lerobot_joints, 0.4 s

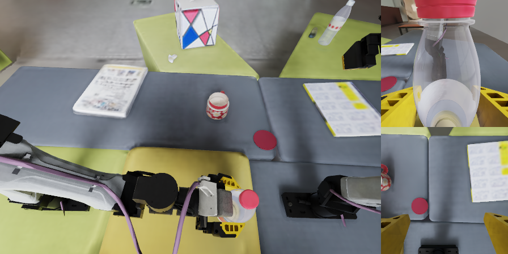R joints -12 78 98 -84 -6 -11, 277 -444 318, 45 1 -89, 1 -100 0, 94. L joints -93 108 50 51 -1 0, -27 -117 176, -3 -99 -13, -100 3 0, 65. Camera -79 -18 573, 54 2 -84, 3 -100 -1
{"right_j1.pos": -12.2, "right_j2.pos": 78.2, "right_j3.pos": 98.1, "right_j4.pos": -83.8, "right_j5.pos": -5.8, "right_j6.pos": -11.4, "right_grip.pos": 100, "left_j1.pos": -93.5, "left_j2.pos": 108.0, "left_j3.pos": 49.6, "left_j4.pos": 51.0, "left_j5.pos": -1.5, "left_j6.pos": 0.1, "left_grip.pos": 69}

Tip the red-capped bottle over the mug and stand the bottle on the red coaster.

{"right_j1.pos": -12.2, "right_j2.pos": 78.2, "right_j3.pos": 98.1, "right_j4.pos": -83.8, "right_j5.pos": -5.8, "right_j6.pos": -11.4, "right_grip.pos": 100, "left_j1.pos": -89.4, "left_j2.pos": 99.0, "left_j3.pos": 55.2, "left_j4.pos": 36.1, "left_j5.pos": 2.5, "left_j6.pos": 0.6, "left_grip.pos": 26}
